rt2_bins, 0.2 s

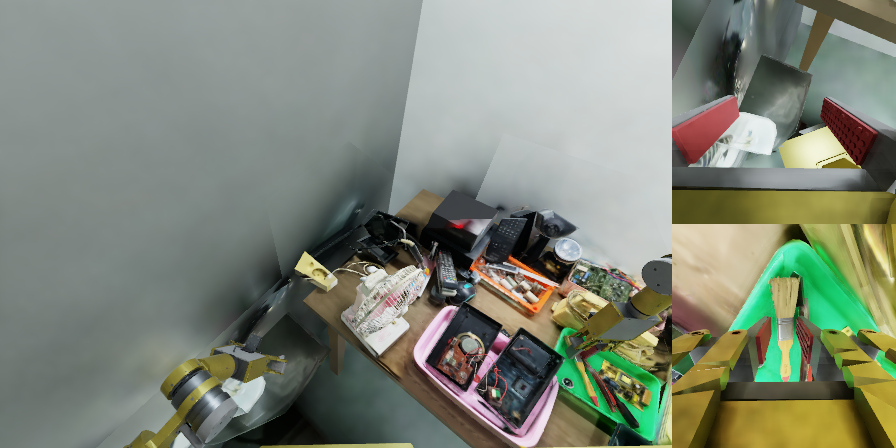R 371 -623 33, -6 10 -99, -3 -99 -10, 29. L 383 178 28, 45 -17 -88, -34 -94 1, 83. Base. Camera 62 0 857, 68 -1 -73, -2 -100 0

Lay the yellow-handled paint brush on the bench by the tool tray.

0 129 127 128 127 128 127 162 128 128 128 128 128 128 0 128 128 128
